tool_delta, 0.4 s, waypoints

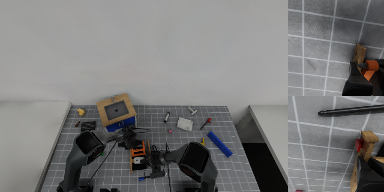R 48 940 267, -5 97 25, -99 -1 -16, 8. L -76 943 344, 2 100 0, 99 -3 10, 19. Camera 965, 0 78 63, 100 0 0

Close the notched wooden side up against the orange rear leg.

R503500499500500500497 L500500500500500501495
